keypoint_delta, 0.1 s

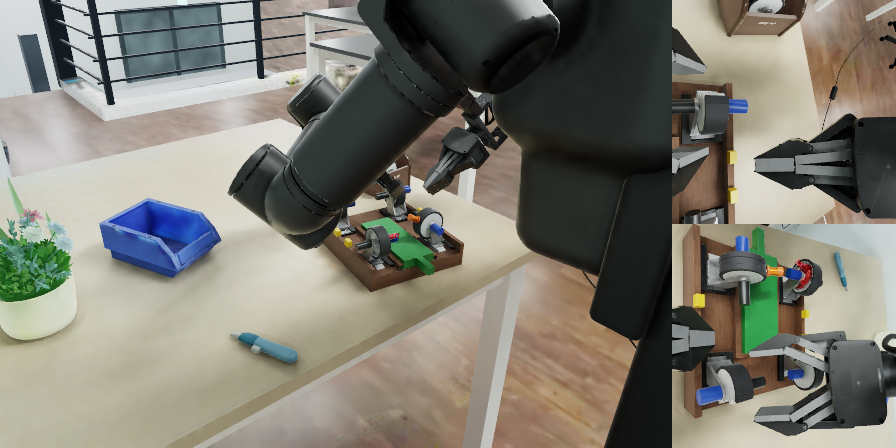R 191 446 997, -66 67 -35, -46 1 89, 0. L 101 452 1009, 53 76 36, 49 7 -87, 62. Camera 551, 0 47 88, 100 0 0

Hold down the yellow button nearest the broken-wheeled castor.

R500500500500500500500500500 L501502499498499504502500496
